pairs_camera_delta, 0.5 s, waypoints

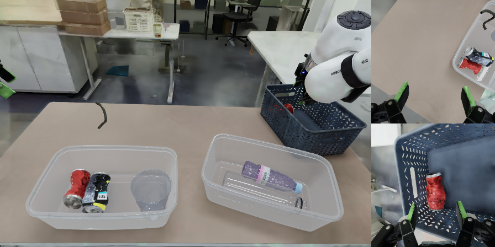R 417 -108 810, 12 36 92, 11 92 -37, 68. L -418 -86 534, 43 59 68, 49 48 -73, 83. Camera 545, 4 -79 -61

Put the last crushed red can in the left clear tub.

R: position x=+20 y=+55 z=+128 rotation rx=-2.1 ry=-0.3 rz=-0.1 grip=-1 | L: rotation rx=-0.1 ry=+0.1 rz=+0.0 grip=+1
